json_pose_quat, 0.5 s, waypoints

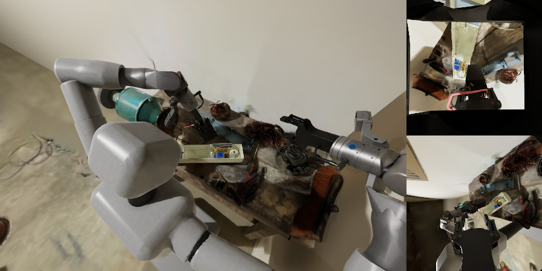R 393 -228 398, 33 82 -47, -2 -49 -87, 58. L 376 65 206, 26 -31 -91, 58 81 -11, 47. Camera -1 -209 791, 46 35 -82, 60 -80 0
{"right": {"position": [0.393, -0.228, 0.398], "rotation": [0.496, -0.852, 0.092, -0.139], "gripper": 0.058}, "left": {"position": [0.376, 0.065, 0.206], "rotation": [0.173, 0.290, 0.935, -0.112], "gripper": 0.047}}

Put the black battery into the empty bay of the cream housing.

{"left": {"position": [0.296, 0.069, 0.183], "rotation": [0.107, 0.442, 0.889, -0.054], "gripper": 0.001}}
